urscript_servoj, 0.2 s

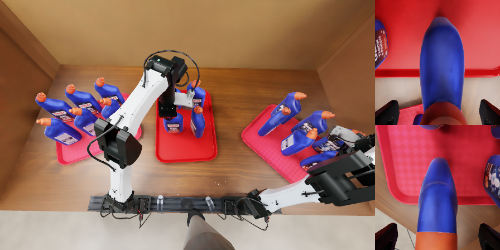R joints -61 111 112 -91 1 -105, 172 -562 201, -2 2 -100, 68 -73 -3, 71. L joints -25 121 123 -93 -1 62, 355 80 193, -1 2 -100, -100 -7 0, 71. Camera 5 6 811, 42 -1 -91, 1 -100 1
servoj([-1.0692, 1.9426, 1.9474, -1.5916, 0.0257, -1.8243]) # right
rq_move(62) # right
servoj([-0.4347, 2.1123, 2.1514, -1.6308, -0.0260, 1.0803]) # left
rq_move(63) # left

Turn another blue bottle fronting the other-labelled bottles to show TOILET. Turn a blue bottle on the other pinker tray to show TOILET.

servoj([-1.0637, 1.9021, 2.0962, -1.6375, 0.0208, -1.7413]) # right
rq_move(59) # right
servoj([-0.3624, 1.9980, 2.2141, -1.6526, -0.0133, 1.1184]) # left
rq_move(60) # left
